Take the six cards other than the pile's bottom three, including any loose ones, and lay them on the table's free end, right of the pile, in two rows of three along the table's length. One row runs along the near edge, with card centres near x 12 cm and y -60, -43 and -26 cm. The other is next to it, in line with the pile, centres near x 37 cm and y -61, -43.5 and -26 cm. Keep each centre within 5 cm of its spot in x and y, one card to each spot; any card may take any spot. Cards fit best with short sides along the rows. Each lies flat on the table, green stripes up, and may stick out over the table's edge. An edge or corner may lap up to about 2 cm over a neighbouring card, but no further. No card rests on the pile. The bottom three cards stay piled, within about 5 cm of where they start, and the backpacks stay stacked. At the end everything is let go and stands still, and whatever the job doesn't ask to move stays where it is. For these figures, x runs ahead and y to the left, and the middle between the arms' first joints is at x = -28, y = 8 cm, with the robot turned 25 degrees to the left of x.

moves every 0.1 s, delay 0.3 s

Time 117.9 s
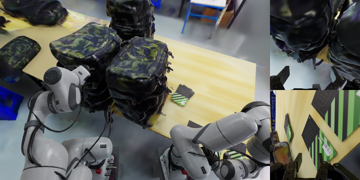C558 R626796308489559580510581442040e628643293 L429689369504590543600497499088e440638221

R493492548502502502500
R493492554502502502500e486489516
R492491546503501502500
R491491548503501502500
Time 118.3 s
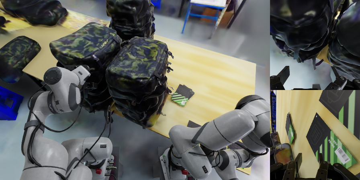C558 R624796320490559580509581442040e625642299 L429689369504590543600497499088e440638221

R492491549502502501500
R492492553502502501500
R490492545
R490492547502500502500
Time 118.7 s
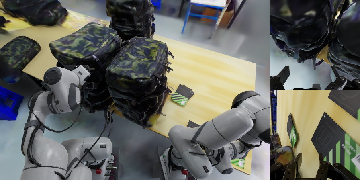C558 R623797333491559580508581442040e623641303 L429689369504590543600497499088e440638221

R491492548502501502500
R492493553502502502500
R493493545
R493494547
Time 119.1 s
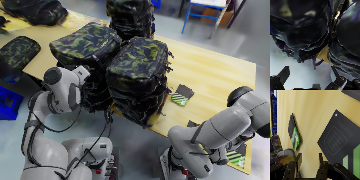C558 R621797344492559580507581441040e620640309 L429689369504590543600497499088e440638221

R494495549
R494495554502501501500
R494495546
R492496548
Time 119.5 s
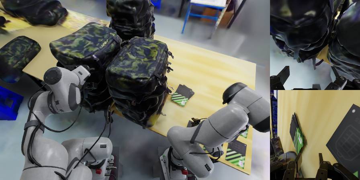C558 R619797356494559581506581441040e617640313 L429689369504590543600497499088e440638221

R493497549502501502500
R493498554502501502500
R493498545
R492502547502500502500
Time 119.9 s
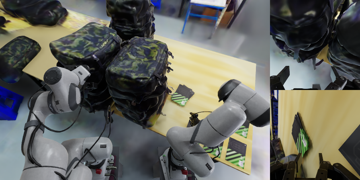C558 R618797368495559581505581441040e614640318 L429689369504590543600497499088e440638221

R492506548502501502500
R493508542
R492515539
R493519534
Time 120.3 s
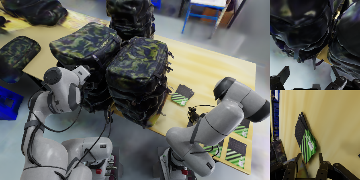C558 R617797381497558581504581442040e611641323 L429689369504590543600497499088e440638221

R494519528e500521522
R495521524e501522521
R495520521
R496518519
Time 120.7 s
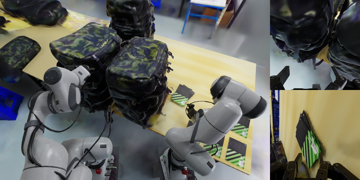C558 R616799388497558581503581442040e610644326 L429689369504590543600497499088e440638221

R497516517
R497511514
R497510513
R496510513
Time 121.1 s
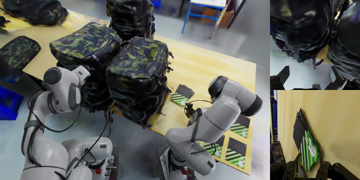C558 R615804392496558581503581442040e611648330 L429689369504590543600497499088e440638221

R496508512
R496509512
R496510512
R496508512
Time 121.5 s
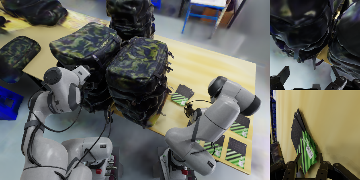C558 R616807393496559581502581441040e612651331 L429689369504590543600497499088e440638221

R496506511
R496503511
R496502510
R496501509
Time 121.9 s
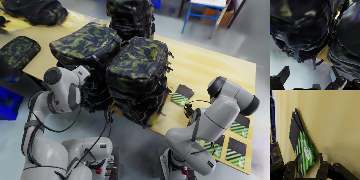C558 R616809393496559581502581441040e613653332 L429689369504590543600497499088e440638221

R498500506
R499499503
hold
R502499499
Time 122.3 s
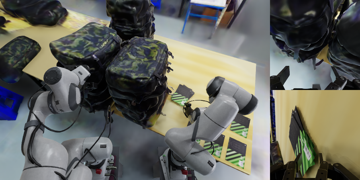C558 R614810395495558581503581442040e612654334 L429689369504590543600497499088e440638221

hold
hold
hold
hold
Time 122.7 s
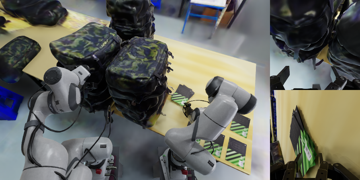C558 R615810396496557582503582443040e612654334 L429689369504590543600497499088e440638221

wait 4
R498499502
R497500504
R497501506
R497501508
R497501509
R498501511
R498502511
R499503511
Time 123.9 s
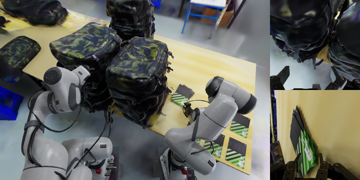C558 R614810397495557582502582443040e612654334 L429689369504590543600497499088e440638221

R499503509
R499504507
R499504505
R499504504
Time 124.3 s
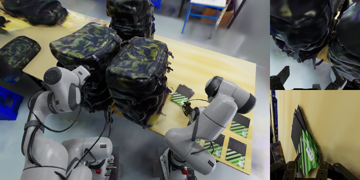C558 R614809398495556583502583444040e611654335 L429689369504590543600497499088e440638221

R499504503
R499503503
R499503503
R499503502
R500503501
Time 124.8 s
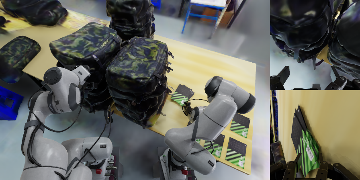C558 R614809399496556583502583444040e611655335 L429689369504590543600497499088e440638221

R500502500
hold
hold
hold
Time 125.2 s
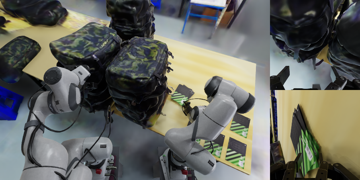C558 R614810400495557582502582443040e611655335 L429689369504590543600497499088e440638221

R500499498500501500460
R500497497500501500460
R504496495500498500463
R507494494500496500472
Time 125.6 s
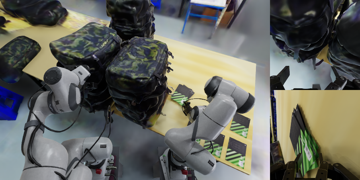C558 R614810400496557582502582443038e611655336 L429689369504590543600497499088e440638221

R515490494500492500481
R523485494500489500490
R530476497501487499500
R532468500501486499500
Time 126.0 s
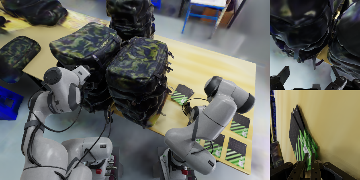C558 R614810400495558581503582442005e611655335 L429689369504590543600497499088e440638221

R525456504501487499500
R517448506500489500500
R506437511500493500500
R497430513500495500500
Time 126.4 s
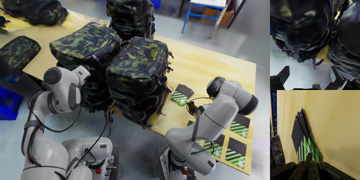C558 R622806400485557581510582444000e612653333 L429689369504590543600497499088e440638221

R491424509499497500500
R486421503499497501500
R486440495499497501500
R487461489
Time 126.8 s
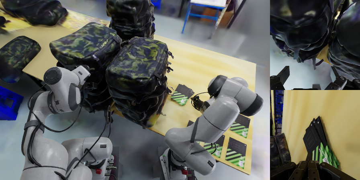C558 R628791407482557580513582445000e608644328 L429689369504590543600497499088e440638221

R489481486
R489493486
R490497488499497501500
R492496489
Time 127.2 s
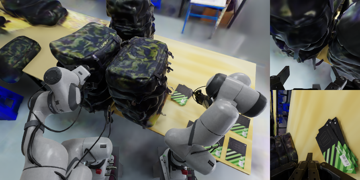C558 R627775410481557580514582445000e601633323 L429689369504590543600497499088e440638221

R495494492
R498493495
R500493497
R500496499
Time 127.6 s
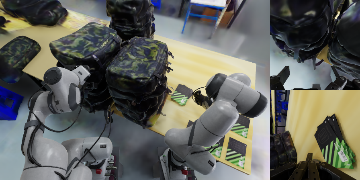C558 R624776407480558579514581444000e600632322 L429689369504590543600497499088e440638221

R499498500
hold
hold
R500501502
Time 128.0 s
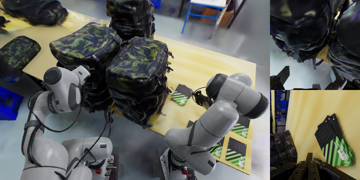C558 R624774406479558579515581444000e599631320 L429689369504590543600497499088e440638221

R500501502
hold
R501502501
R501502501
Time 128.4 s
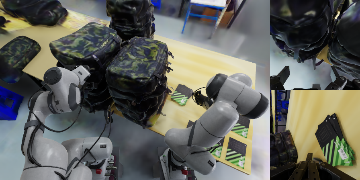C558 R624774406479558579515582444000e599630320 L429689369504590543600497499088e440638221

R501502501
R501502500
R501505507498502501500
R500508513497504503500
R499514526493507505500
R497520538490509506500
R496525547487511507500
